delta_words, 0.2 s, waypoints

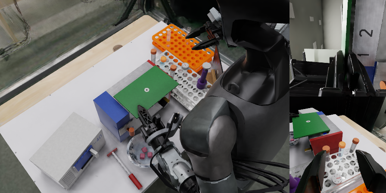R 151 583 593, -93 24 -29, -30 1 95, 45. L -16 620 363, -47 1 88, 0 100 -1, 4. Camera 773, 0 84 55, 100 0 0

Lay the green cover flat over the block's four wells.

R right 0 tipaway 0 open 1 L right 2 down 7 away 1 tipaway 0 close 4
